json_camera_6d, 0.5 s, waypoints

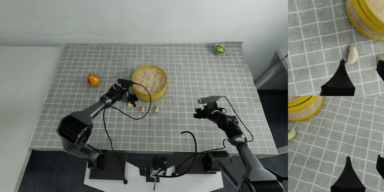R 307 71 876, -15 -15 98, 97 -22 11, 45. L -96 15 952, 10 15 98, 97 20 -13, 56. Camera 942, -1 -47 -88
{"right": {"position": [0.307, 0.071, 0.876], "rotation": [-0.201, -0.963, -0.182, 0.969, -0.223, 0.109], "gripper": 0.045}, "left": {"position": [-0.096, 0.015, 0.952], "rotation": [0.213, -0.968, 0.131, 0.972, 0.197, -0.126], "gripper": 0.056}}

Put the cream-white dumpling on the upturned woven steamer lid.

{"right": {"position": [0.307, 0.071, 0.876], "rotation": [-0.201, -0.963, -0.182, 0.969, -0.223, 0.110], "gripper": 0.045}, "left": {"position": [-0.095, 0.034, 0.960], "rotation": [0.252, -0.959, 0.131, 0.963, 0.234, -0.136], "gripper": 0.057}}
